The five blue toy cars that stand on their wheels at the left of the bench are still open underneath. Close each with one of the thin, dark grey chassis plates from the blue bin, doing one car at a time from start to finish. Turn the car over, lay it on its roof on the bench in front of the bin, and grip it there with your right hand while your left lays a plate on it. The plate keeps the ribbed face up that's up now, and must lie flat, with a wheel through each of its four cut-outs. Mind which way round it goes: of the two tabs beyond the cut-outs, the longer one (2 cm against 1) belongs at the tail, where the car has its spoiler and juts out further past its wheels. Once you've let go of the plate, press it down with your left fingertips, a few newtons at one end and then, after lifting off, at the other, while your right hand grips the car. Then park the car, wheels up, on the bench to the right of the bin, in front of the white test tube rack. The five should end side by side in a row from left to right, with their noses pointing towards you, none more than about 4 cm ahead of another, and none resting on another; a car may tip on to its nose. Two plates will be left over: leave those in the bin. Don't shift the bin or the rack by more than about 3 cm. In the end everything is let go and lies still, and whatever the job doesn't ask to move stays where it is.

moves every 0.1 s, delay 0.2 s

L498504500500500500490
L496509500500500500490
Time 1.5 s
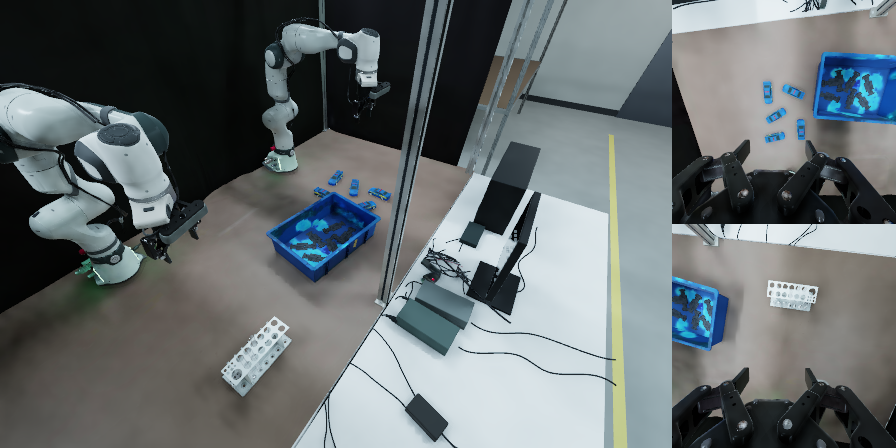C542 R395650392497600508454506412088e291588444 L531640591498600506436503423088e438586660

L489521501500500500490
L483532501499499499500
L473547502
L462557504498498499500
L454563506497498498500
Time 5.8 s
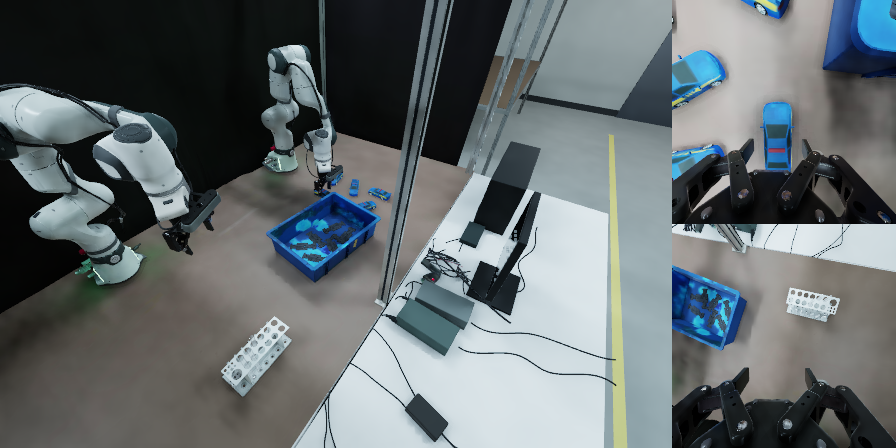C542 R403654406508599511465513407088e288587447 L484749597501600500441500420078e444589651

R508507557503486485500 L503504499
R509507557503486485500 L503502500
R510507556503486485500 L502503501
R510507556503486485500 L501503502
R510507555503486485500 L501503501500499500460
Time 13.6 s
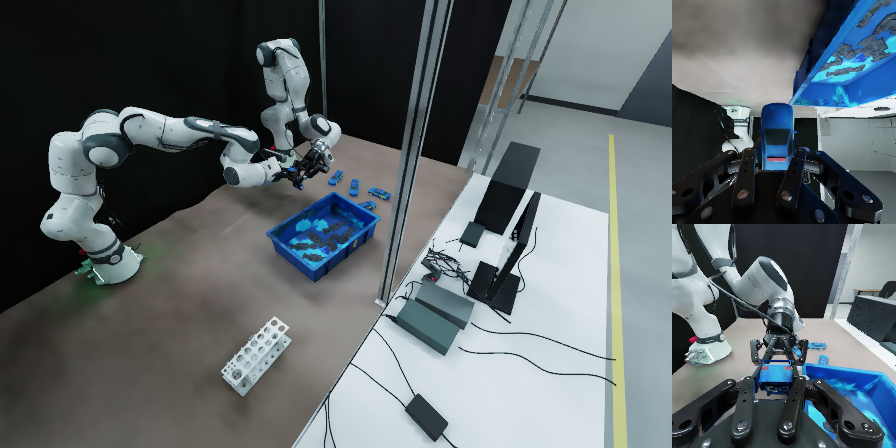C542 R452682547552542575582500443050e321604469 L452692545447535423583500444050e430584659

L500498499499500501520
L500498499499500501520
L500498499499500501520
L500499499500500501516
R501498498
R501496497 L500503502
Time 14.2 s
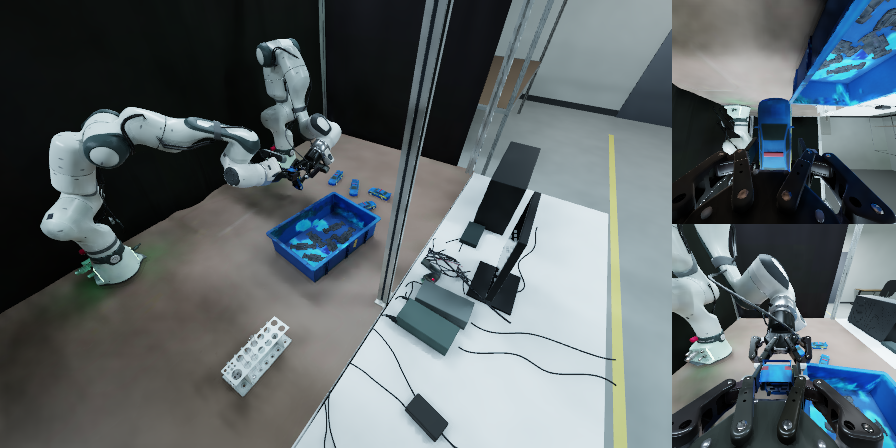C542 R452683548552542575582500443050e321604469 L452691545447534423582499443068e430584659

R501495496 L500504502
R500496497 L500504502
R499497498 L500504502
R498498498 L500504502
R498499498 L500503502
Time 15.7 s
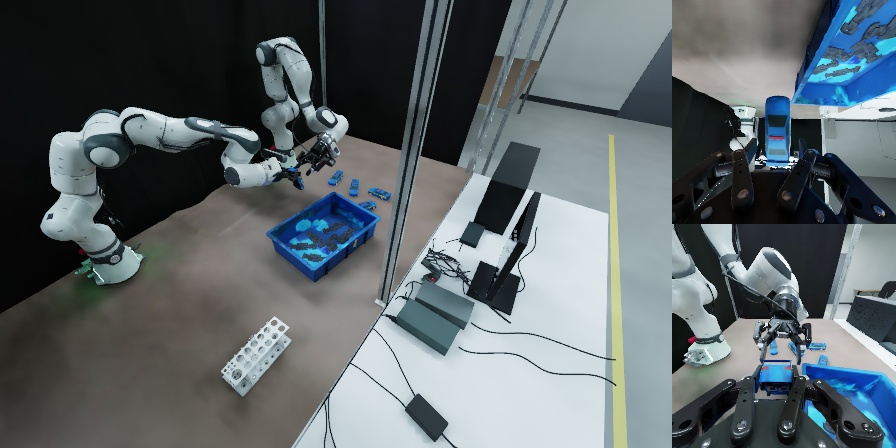C542 R453682547552541575582500443050e321604469 L459684552442540429578501437069e429584662

R493500500521519534490 L522486450518543472500
R488500498525526543490 L525505440516547470500
R484500497527530548490 L529518434514548470500
R481501496526532549490 L532534432510548469500
R484501497519524537490 L526531447506534480500
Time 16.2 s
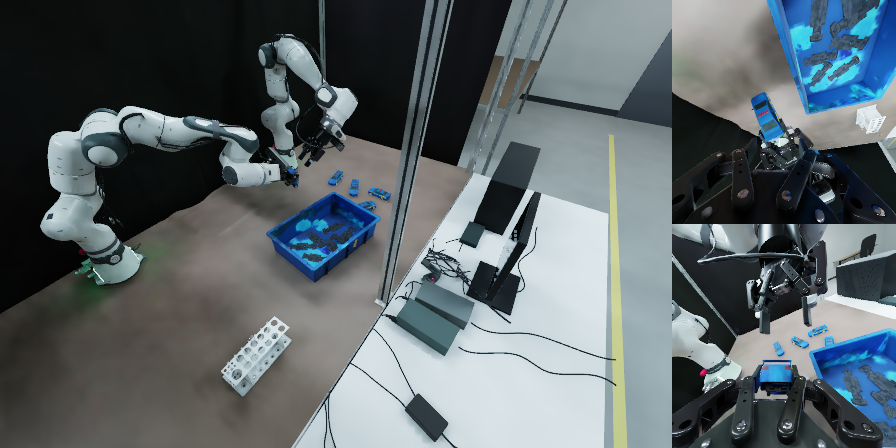C542 R451682546553543573560542432050e320603469 L463670543440575473538497408069e434586655

R483501497518524536490 L525536449503534479500
R487502498513519527490 L521527468502525486500
R486502497515523531490 L523538465498531480500
R489502499511518524490 L518529474498524485500
R487501499514522529490 L519544465496531479500
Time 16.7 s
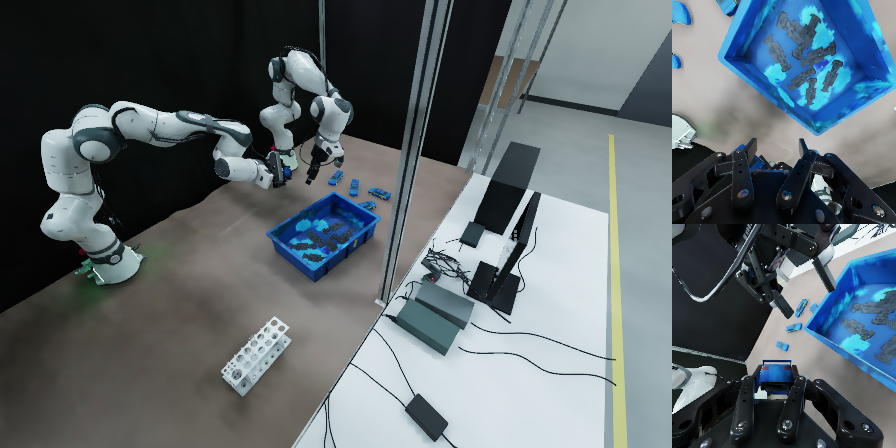C542 R446682545554549569508578438050e315599469 L470681527461592502496500400069e448598634

R489501500511518524490 L515535471496524484500
R486505498516526531490 L515546466494527483500
R484508498518530533490 L517554464492530481500
R486508498516527529490 L515546472494524485500
R484519498518531532490 L510541479496520489500
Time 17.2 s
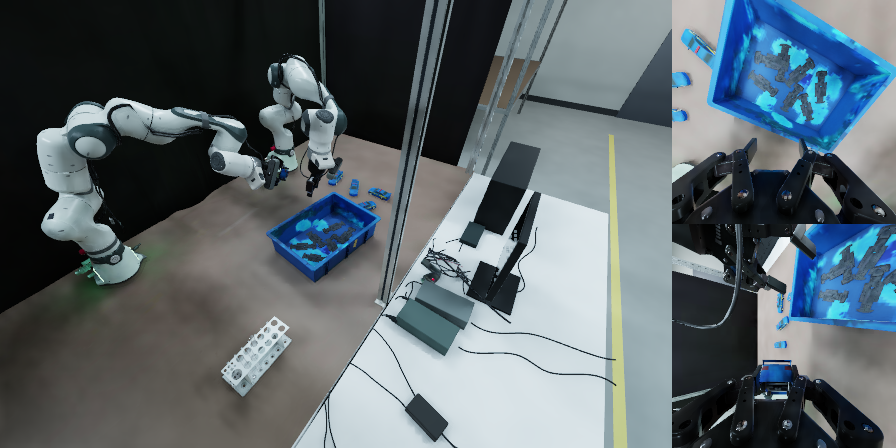C542 R441683544554555564465584458050e312597470 L475692518484599505466499406069e448602626

R483528496521537536490 L510535484496518490500
R482545494524543540490 L511524487497514492500
R481558494526546542490 L508517492498510494500
R483568496527547540490 L505512495500507496500
R488574497527549539490 L505509496500506497500
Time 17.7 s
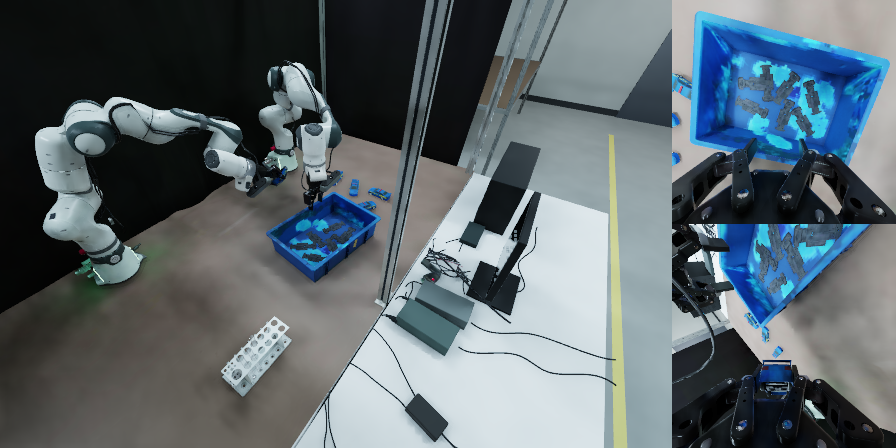C542 R433693542554563556421561507050e311597472 L478704511497600500449499414069e448605623

R494577499524544533490 L505509496500506497500
R499578501522539528490 L505509496500506497500
R506576505516529519490 L503509496501504498500
R513576505511521512490 L502507497
R517572505505511506490 L501505497
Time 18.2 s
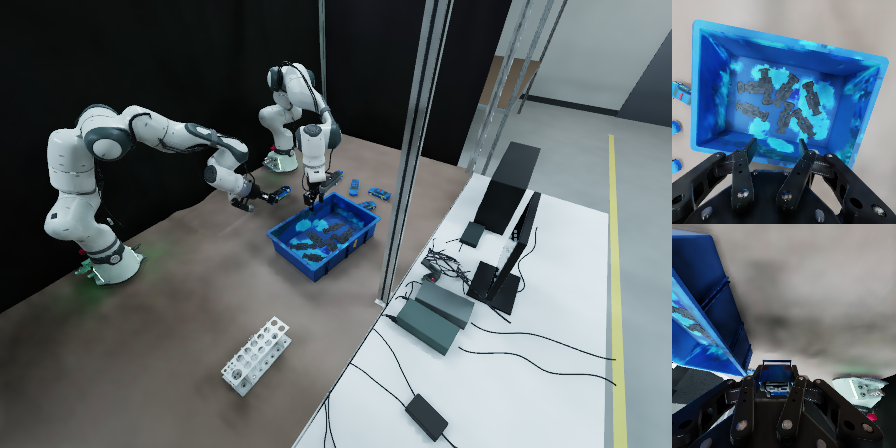C542 R424719539551571548424510565050e317603476 L479705511499600500445499416069e448605623

R518568506502505502490 L502501497
R516556507 L502499497
R514545507 L502497497
R513529507 L501498498
R512517506
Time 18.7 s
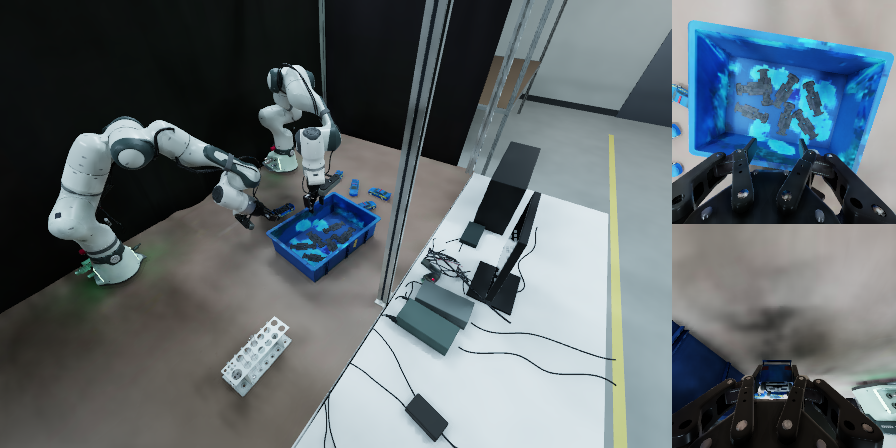C542 R424741539551572547434498575050e327614482 L479707510500600500444500417069e448606622

R511508506
R510504505 L499501502
R509504504 L498500502
R508505504 L499499502
R507505503 L499499502
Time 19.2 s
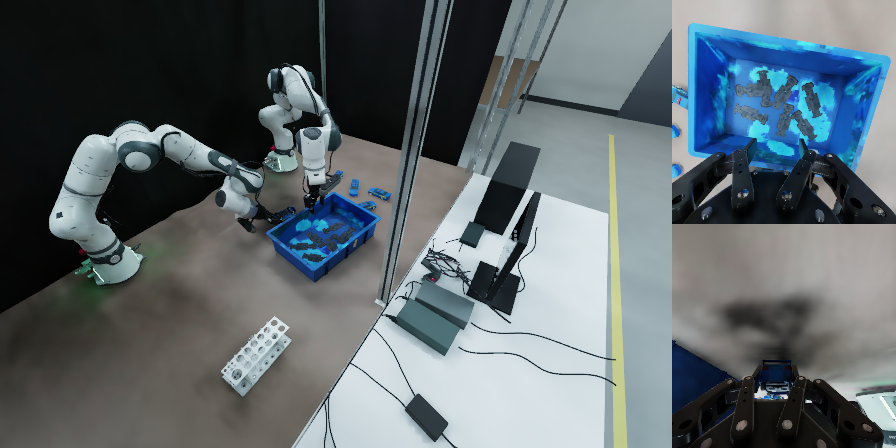C542 R426748540551572547434498575050e329618485 L480707509500600500444500417069e448607621

R506506504
R505506503
R503505502
R502503500
hold
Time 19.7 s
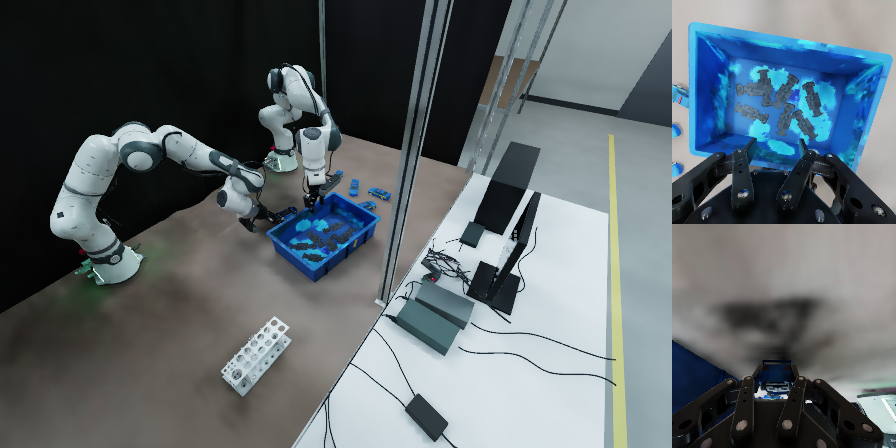C542 R427749541552572546434500575050e329620486 L480707510500600501444500417069e448607621

R500498498
R499497499
R499497499
R499497500
R499497500
R499497499
R498497499
R498497499
R498497499
R498498499
R498499499
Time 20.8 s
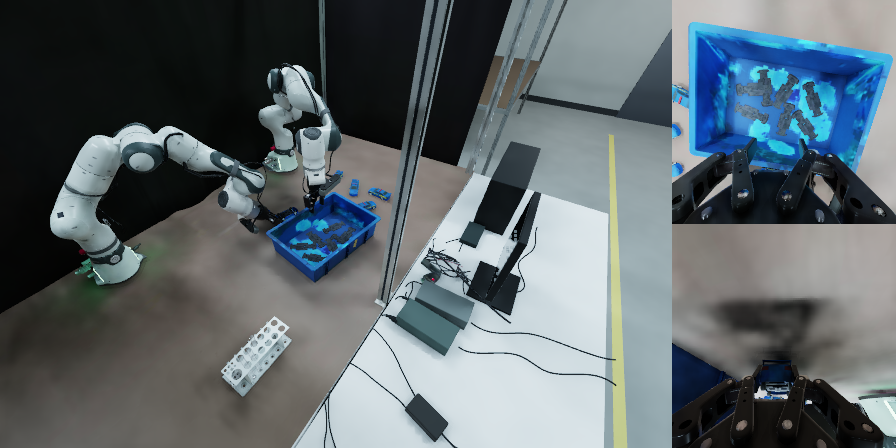C542 R428749541552572546434500575050e330621487 L480707510500600501444500417069e448607621

R497500499
R497500499
R497500499
R498500499
hold
hold
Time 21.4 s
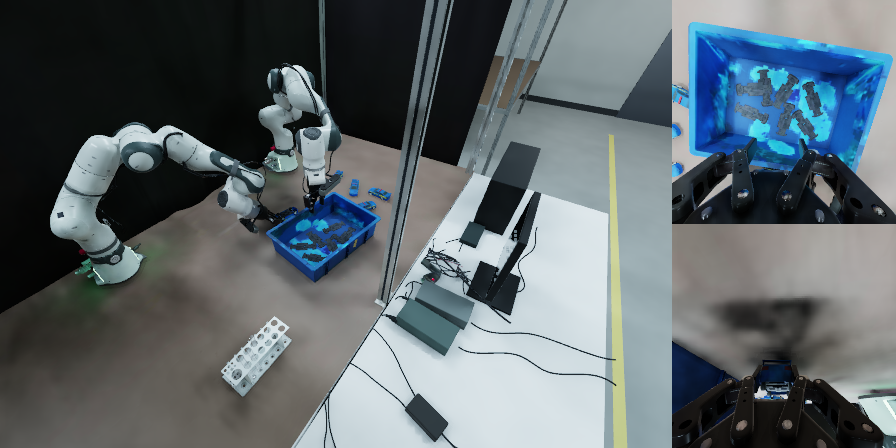C542 R428749541552572546434500575050e330620487 L480707510500600501444500417069e448607621

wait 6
R500502500
R500504500
R500506500
R501508500
R501510501
R502511501
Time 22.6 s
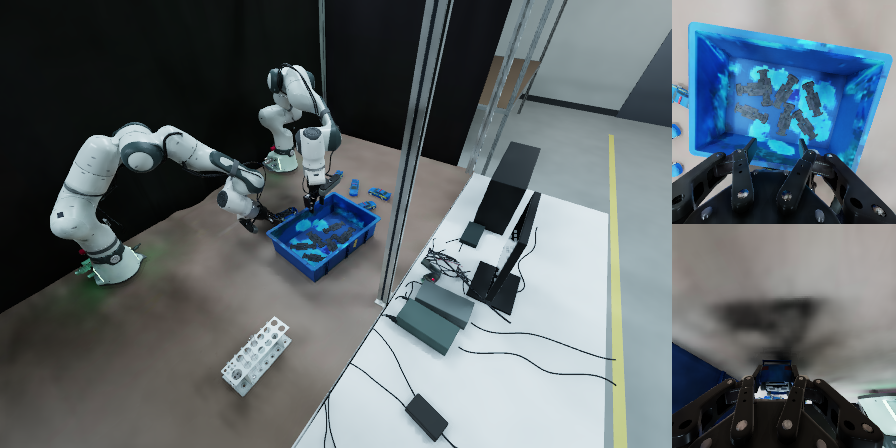C542 R427749540552572546434500575050e330620486 L480707510500600501444500417069e448607621

R502513501
R503516501
R504516501
R505517501
R506517500
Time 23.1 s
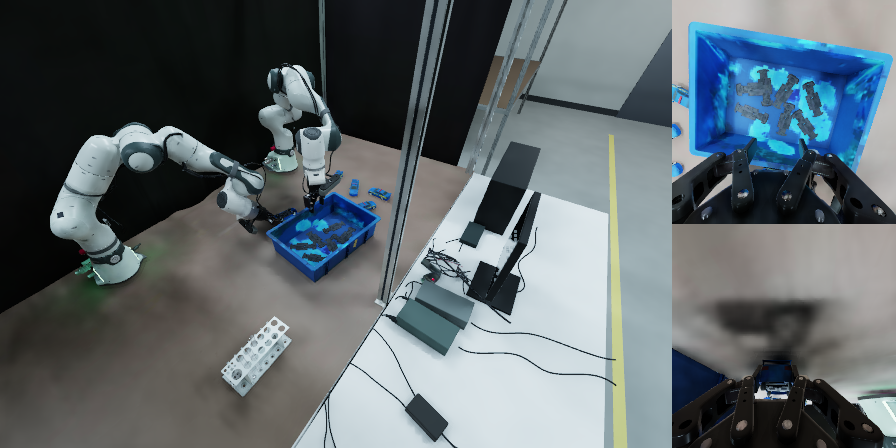C542 R426751540551572546434499575050e330620486 L480707510500600501444500417069e448607621

R505518499
R505521499
R500500500500500500490
hold
hold
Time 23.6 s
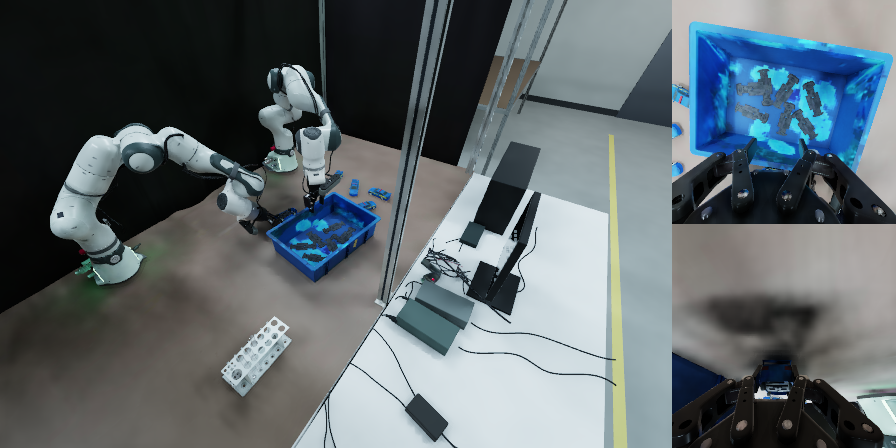C542 R427751541552571547434498575050e330621486 L480706510500600501444501417069e448606622

hold
L501500501500504500500
L502500502500507500500
L507500506500518500492
L511500510499528500492
L517500516499541500492
L522501519499550499500
L525509521499556498500
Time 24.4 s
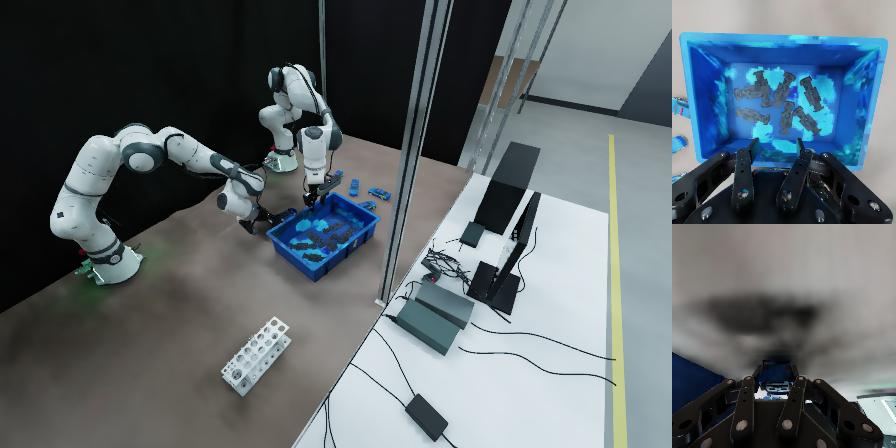C542 R427751541552571547434498575050e330621486 L481707512499600501430500428062e449606623

L525517521498560498500
L523533521498562499500
L523546521498562499500
L523559521499562499500
L522569518499562500500
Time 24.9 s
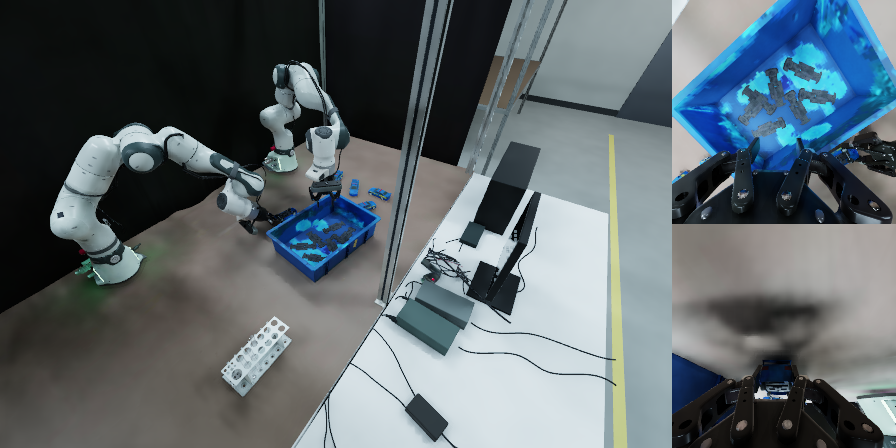C542 R426751541552571547434498575050e330621487 L489712521499600501400499492062e454604628

L521575514499560501500
L520578510498557501500
L517571505498547502500
L514564501498539502500
L509548496498527501500
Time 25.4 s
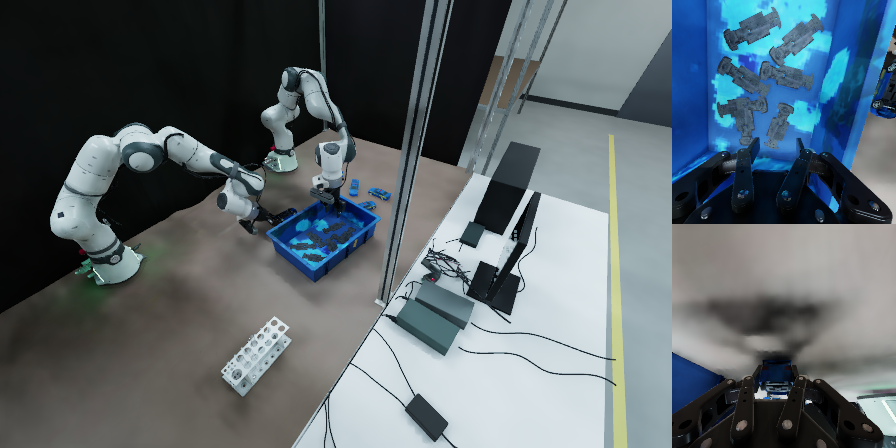C542 R426751541552571547434499575050e330621487 L497735532501600502422499563062e463609629

L506535492497518501500
L504520489497510500500
L505511488498506500500
L506506489498504500500
L506505489498504500500
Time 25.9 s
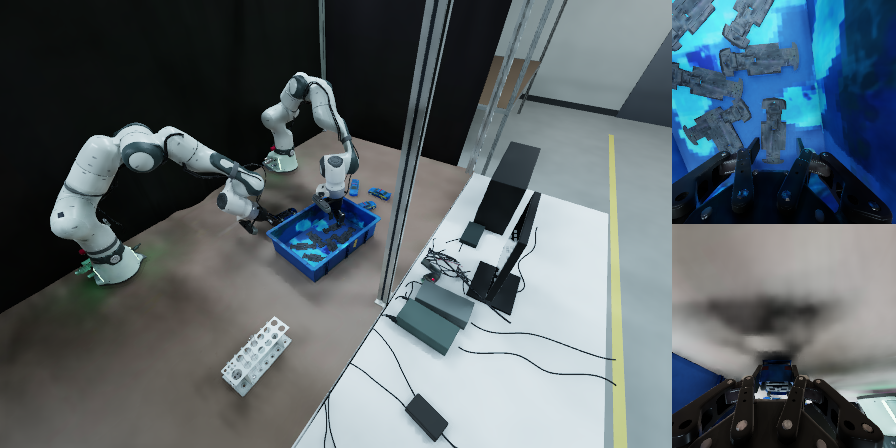C542 R426751541552571547434499575050e330621487 L499750534499600502442498581062e470616628

L506506490499503500500
L506507491499503500500
L505507492
L503507493
L501506495
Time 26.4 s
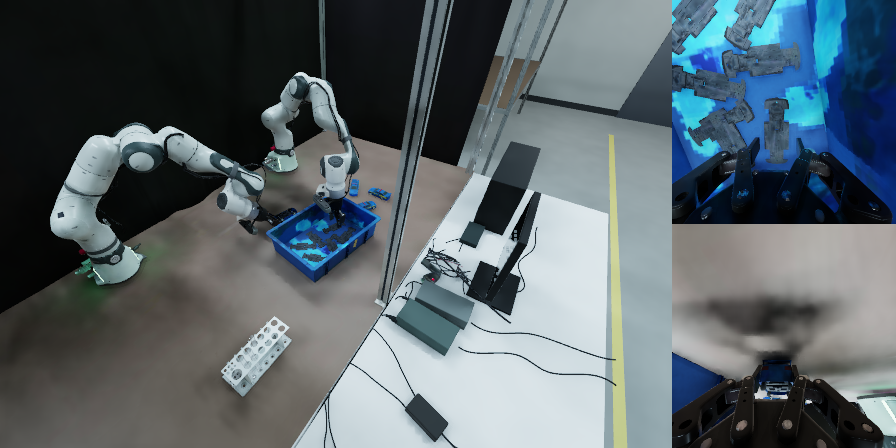C542 R426751541552571547434499575050e330621487 L500749533500600501444499583062e470617628

L500503497
hold
L499498500
L499497501
L499497502
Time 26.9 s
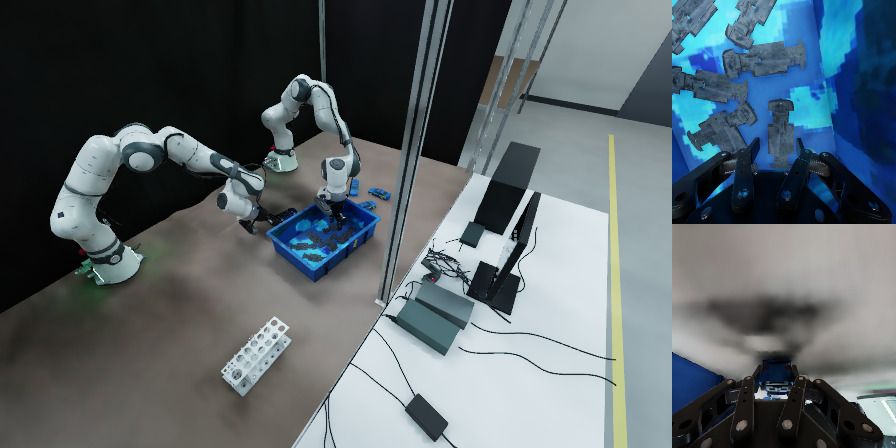C542 R426751541552571547434499575050e330621487 L501752531499600500445499583062e472620627

L500498503
L500498503
L500498503
L500498503
L500498503
L500498503
L500498503
L500498503
L500498503
L500498503
L499499503
L499499503
L500500502
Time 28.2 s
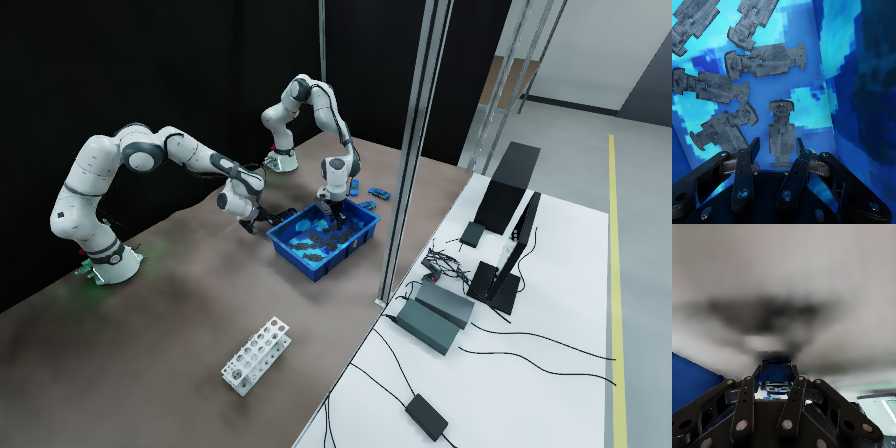C542 R426751541552571547434499575050e330621487 L500751531499600500445500583062e471619627

hold
hold
hold
hold
hold
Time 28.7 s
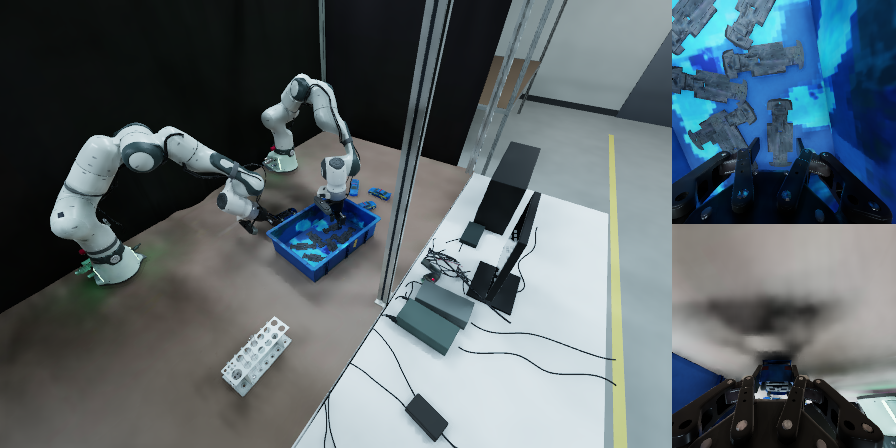C542 R426751541552571547434499575050e330621487 L501751532500600500445499583062e471619627

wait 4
L499500499
hold
L498502499
L498504499
L498507499
L498510499
L498512499
L498514498
L499513497
L499513496
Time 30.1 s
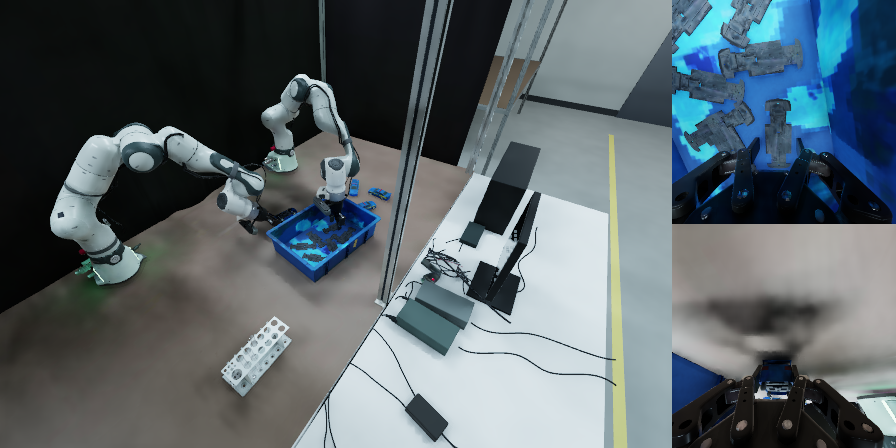C542 R426751541552571547434499575050e330621487 L500752532500600501445499584062e471619626

L499512495
L499511494
L499511493
L499510493
L500510494498500500460
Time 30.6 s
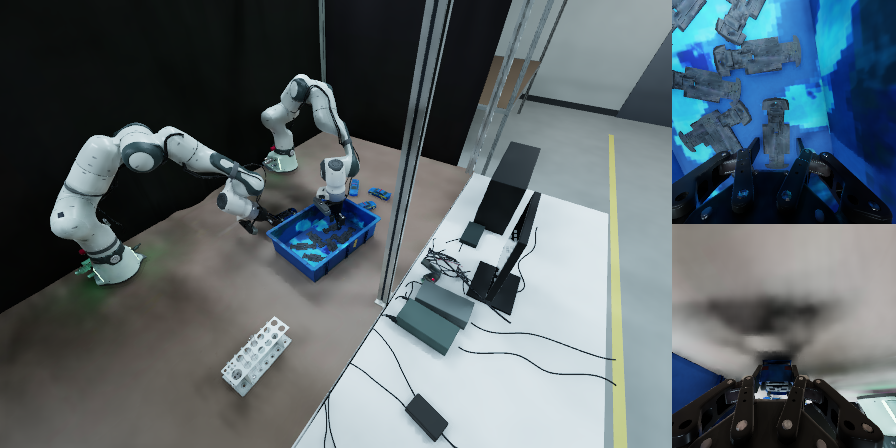C542 R426751541552571547434499575050e330621487 L500753533500600502445498583062e471619626

L500507495498500500460
L501504496499500500460
L498506501500500501460
L498506501500500501460
L498506501500500501460
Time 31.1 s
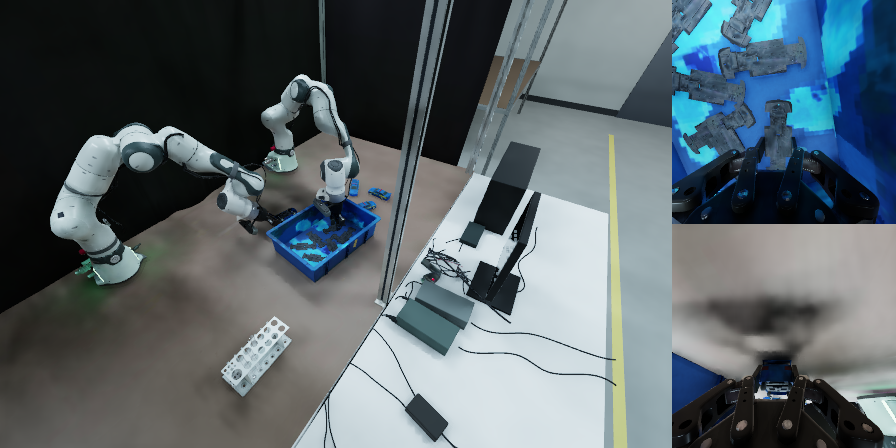C542 R426751541552571547434499575050e330621487 L500754531501600500445501583044e471620626

L498506501500500501460
L498506501
L498506501
L498506501
L498506501
L498506501
L498506501
L498506501
L498506501
L498506501
L498506501
L498506501
L498506501
L498501501
L498496501
L498480501
L498465501
L499441501
L500419504
L494404509
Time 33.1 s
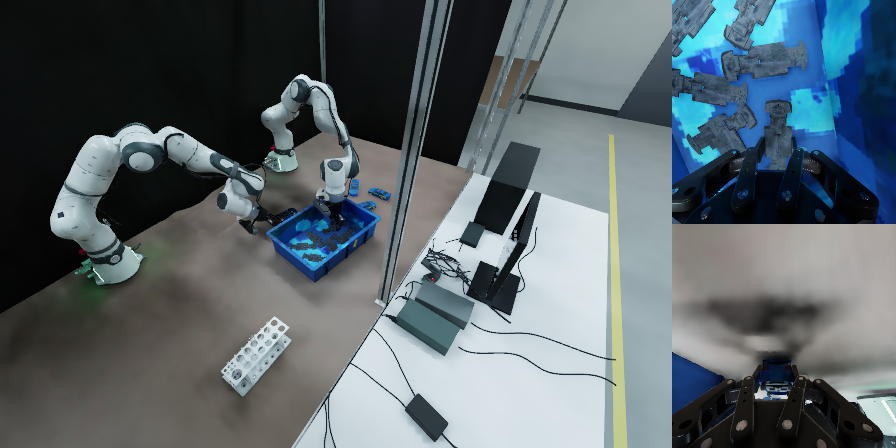C542 R426751541552571547434499575050e330621487 L500752530501600499445501583044e470619626

L486397514502499501490
L466407522502499501490
L450420528502498502490
L428442537502496502490
L416458545502494501490
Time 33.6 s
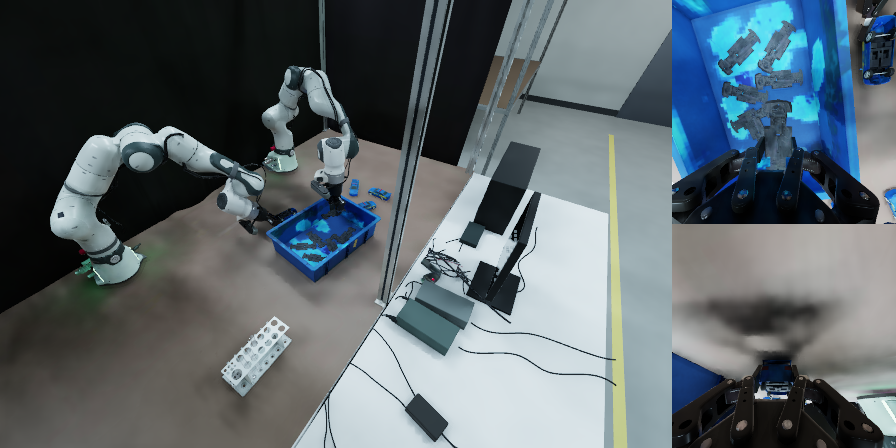C542 R426751541552571547434499575050e330621487 L498723528501600498442502582044e463607633

L409474549503492500490
L408484551502491499490
L421500547501492498490
L434513542501492498490
L455533534500494498490
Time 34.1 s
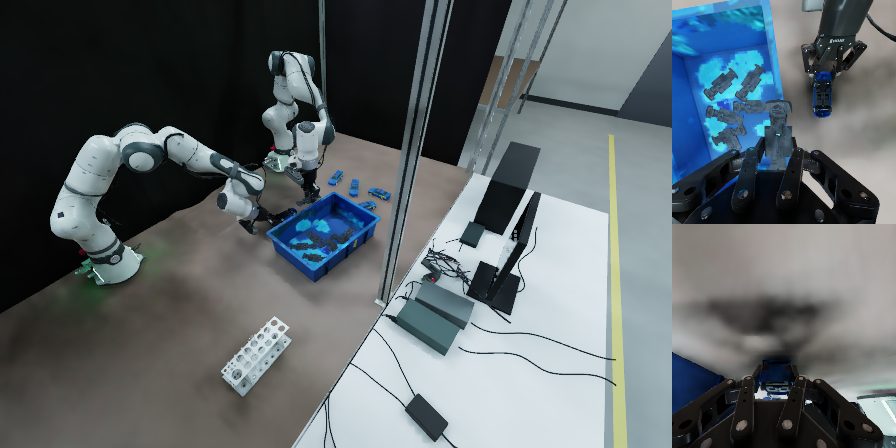C542 R426751541552571547434499575050e330621487 L466713536499600500437499578044e447593641

L470547525500495499490
L486544518500496500490
L496538511
L501523504
L502511501
